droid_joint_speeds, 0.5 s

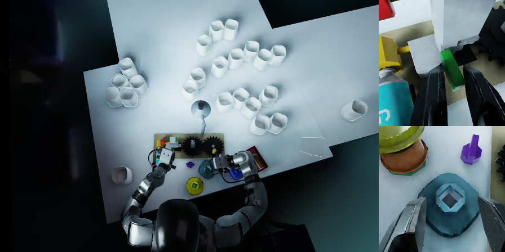R joints -38 -47 32 28 17 -15 80, 254 -121 53, -12 75 -65, 99 17 1, 49. L joints -22 30 -24 -17 -42 48 23, 330 65 39, 76 -30 -57, -36 -93 2, 18. Camera 77 -22 1150, 33 0 -94, -1 -100 0

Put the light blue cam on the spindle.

[-0.06, 0.09, 0.24, 0.20, 0.03, -0.15, -0.16, 0.43, 0.00, 0.00, 0.00, 0.00, 0.00, 0.00, 0.00, 0.83]
